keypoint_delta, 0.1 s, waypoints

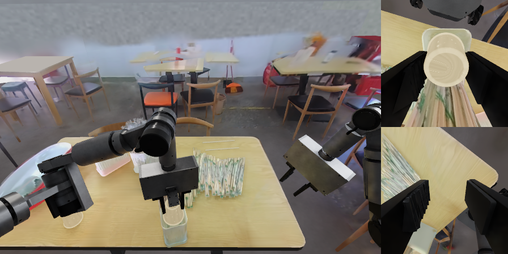R 323 486 383, -16 97 20, 52 25 -81, 45. L -57 490 316, 0 100 0, -97 0 -25, 45. Base. Camera 660, 0 56 83, 100 1 0

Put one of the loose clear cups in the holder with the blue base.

R501500500498498504502500497 L500533500506500499496500499 B500500499
